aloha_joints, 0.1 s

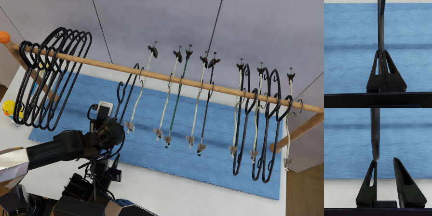R joints 78 128 -81 15 -63 60, 237 57 64, 92 0 -39, 0 -100 0, 28. L joints -52 109 -91 35 37 -39, 335 69 165, 75 1 -66, 0 -100 0, 4. Camera 51 -167 982, 41 10 -91, 24 -97 0
[-0.900, 1.900, -1.581, 0.618, 0.639, -0.686, 0.04, 1.357, 2.232, -1.412, 0.270, -1.104, 1.053, 0.29]

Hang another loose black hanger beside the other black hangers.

[-0.900, 1.899, -1.581, 0.617, 0.639, -0.686, 0.00, 1.349, 2.088, -1.204, 0.197, -1.100, 1.041, 0.29]
